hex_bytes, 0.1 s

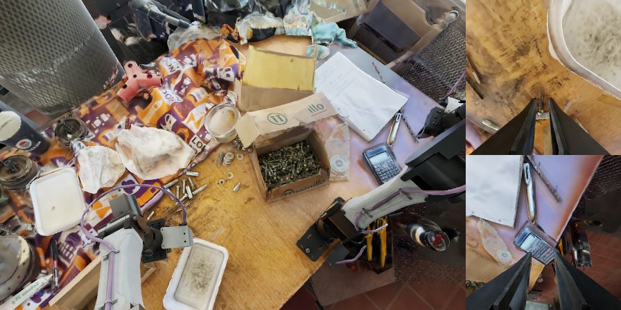R 545 652 294, 2 100 4, 88 0 -47, 34. L -192 768 16, 18 98 -5, 18 -8 -98, 18. Camera 794, 0 94 35, 100 0 0

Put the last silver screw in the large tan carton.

8008008008008008009EA80080A8277EC8027FCCBE
